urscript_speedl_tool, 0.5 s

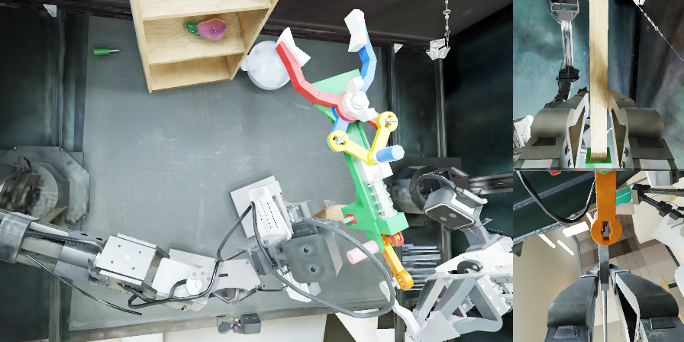R 259 309 -143, -93 -1 -38, 11 95 -29, 9. L 226 444 -25, 90 26 36, -37 1 93, 16. Camera 850, 25 96 7, 97 -26 0

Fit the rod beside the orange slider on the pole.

speedl(in_tool([0.004, 0.004, 0.002, 0.00, 0.01, 0.00]), a=5) # right
rq_move(255) # right
speedl(in_tool([0.000, 0.000, 0.000, 0.00, 0.00, 0.00]), a=5) # left
rq_move(235) # left
